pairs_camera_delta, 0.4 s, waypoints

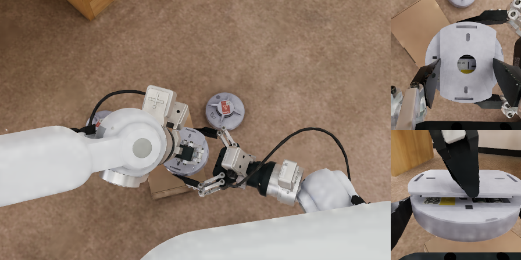R -29 43 1010, -92 -28 27, 35 -89 28, 97. L -23 36 979, 24 10 97, 92 29 -25, 60. Camera 1192, 0 -30 -95

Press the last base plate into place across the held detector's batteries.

R: position x=+1 y=+0 z=+0 rotation rx=+0.1 ry=+0.0 rz=+0.1 grip=-40 | L: position x=-2 y=+7 z=+7 rotation rx=-0.1 ry=-0.1 rz=-0.1 grip=-41
